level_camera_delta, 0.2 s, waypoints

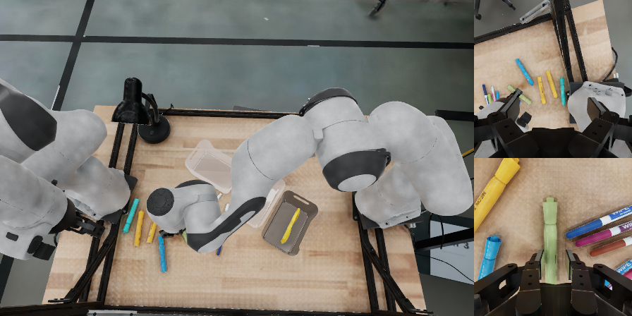R -158 1013 200, 3 100 0, 85 -2 52, 27. L -343 692 140, 0 100 0, -95 0 31, 85. Camera 1043, 2 91 42, 100 -2 0

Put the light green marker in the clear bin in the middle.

R493510499500501503500 L500500500500500500500
